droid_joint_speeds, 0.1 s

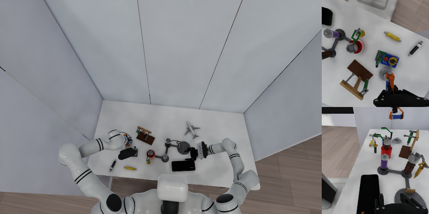R joints 28 93 -107 -53 -84 -75 78, 308 -143 71, -3 69 -73, 100 3 -1, 50. L joints -64 -51 153 104 99 59 -84, 363 259 201, 23 4 -97, -33 94 -4, 8. Camera 27 21 1349, 46 1 -89, 1 -100 -1

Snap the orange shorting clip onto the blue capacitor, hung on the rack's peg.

[-0.02, -0.16, -0.06, -0.21, -0.13, 0.02, 0.19, 0.20, -0.43, -0.50, 0.01, -0.20, 0.00, 0.38, -0.82, 1.00]
